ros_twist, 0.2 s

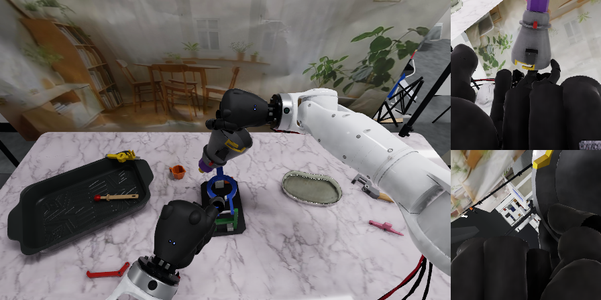R 543 13 305, 16 58 -80, -2 -81 -59, 2, tips -7 -142 180, 4 -153 184, -24 -135 99, -2 -129 88, 10 -129 84. L 340 15 250, 53 -55 -65, 74 -9 67, 30, tips -16 136 198, -3 170 190, -23 135 90, -9 132 79, 7 126 76. Camera 96 -11 705, 68 0 -73, 0 -100 1

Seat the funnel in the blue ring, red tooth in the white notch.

right_twist: {linear: {x: -0.009, y: 0.028, z: -0.001}, angular: {x: -0.57, y: -0.22, z: 0.38}}
right_gripper: {position: 0.000}
right_thumb: {thumb_x: 0.000, thumb_y: 0.000, thumb_z: 0.000}
right_index: {index_x: 0.000, index_y: 0.000, index_z: 0.000}
right_middle: {middle_x: 0.000, middle_y: 0.000, middle_z: 0.000}
right_ring: {ring_x: 0.000, ring_y: 0.000, ring_z: 0.000}
right_little: {little_x: 0.000, little_y: 0.000, little_z: 0.000}
left_twist: {linear: {x: -0.025, y: -0.033, z: -0.040}, angular: {x: 0.71, y: 0.09, z: -0.14}}
left_gripper: {position: 0.035}
left_thumb: {thumb_x: 0.000, thumb_y: 0.000, thumb_z: 0.000}
left_index: {index_x: 0.000, index_y: 0.000, index_z: 0.000}
left_middle: {middle_x: 0.000, middle_y: 0.000, middle_z: 0.000}
left_ring: {ring_x: 0.000, ring_y: 0.000, ring_z: 0.000}
left_little: {little_x: 0.000, little_y: 0.000, little_z: 0.000}
